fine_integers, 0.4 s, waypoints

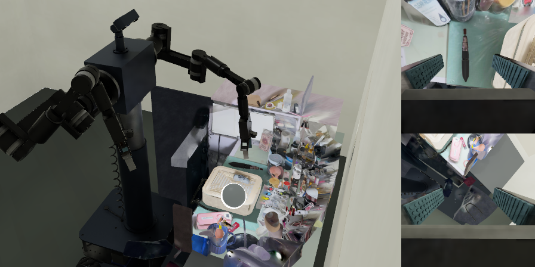R 304 -503 428, 30 2 -95, 60 -78 18, 84. L 584 118 105, 15 1 -99, 9 -100 1, 84. Camera 918 -1470 1321, -28 78 -56, 94 34 0
30418,-50313,42845,28487,10053,4501,8440,58386,11841,10538,31277,1435,2378,8440

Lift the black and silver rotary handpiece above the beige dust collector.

30434,-50319,42863,28489,10051,4501,8440,58228,12000,9134,31222,1292,2439,7309
